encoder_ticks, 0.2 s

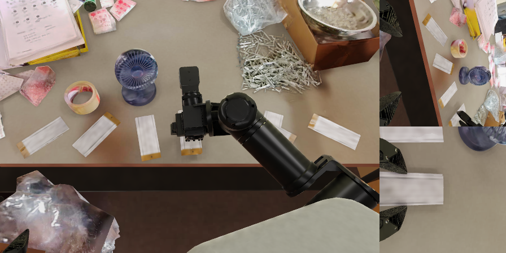R joints -46 0 42 -71 -98 51 -82, 515 33 37, 34 0 -94, 1 -100 1, 57. L joints 32 7 60 -141 0 45 -77, 267 442 163, 75 -31 -58, -38 -93 0, 92. Camera 135 64 815, 45 -3 -89, -8 -100 0
1530,2045,2525,1240,929,2630,1114,57,2417,2128,2731,448,2046,2559,1170,92

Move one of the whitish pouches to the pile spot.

1505,2047,2578,1271,915,2579,1141,40,2417,2128,2731,448,2046,2559,1170,92
